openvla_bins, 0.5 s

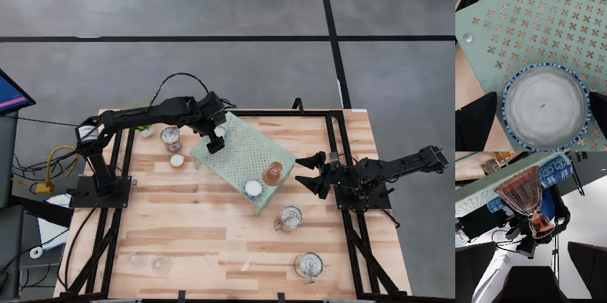R 229 58 887, -98 -19 11, -20 58 -79, 80. L -38 -63 1004, 43 22 88, 38 84 -40, 74. Camera 1056, 0 -43 -90

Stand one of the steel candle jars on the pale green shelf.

128 128 128 128 128 128 255 86 121 94 133 128 101 241
